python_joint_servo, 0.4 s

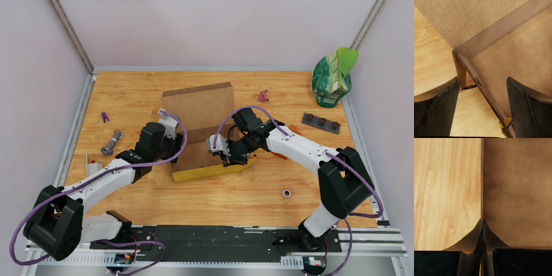R joints 36 93 64 -39 -38 -58, 233 -37 89, -13 66 -74, 98 19 0, 2. L joints -29 71 35 -3 -5 -3, 300 155 92, 72 -30 -62, -39 -92 0, 59. Camera -162 10 956, 50 2 -87, 1 -100 -1
right.servo_j([0.622, 1.630, 1.120, -0.678, -0.656, -1.011])
right.gripper.move(0.002)
left.servo_j([-0.509, 1.235, 0.615, -0.053, -0.089, -0.056])
left.gripper.move(0.059)

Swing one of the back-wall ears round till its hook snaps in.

right.gripper.move(0.000)
left.servo_j([-0.508, 1.240, 0.616, -0.055, -0.075, -0.052])
left.gripper.move(0.048)
